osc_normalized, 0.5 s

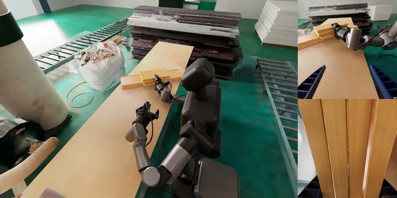R 459 -472 95, 59 -80 -3, -2 3 -100, 73. L 319 3 160, 0 -97 -24, -100 0 0, 102. Camera 67 671 922, 27 -68 -68, -93 -37 0

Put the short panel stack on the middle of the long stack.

[-0.010, -0.005, -0.055, 0.031, 0.033, -0.001, -0.72, 0.000, 0.000, 0.000, 0.000, 0.000, 0.000, -1.00]
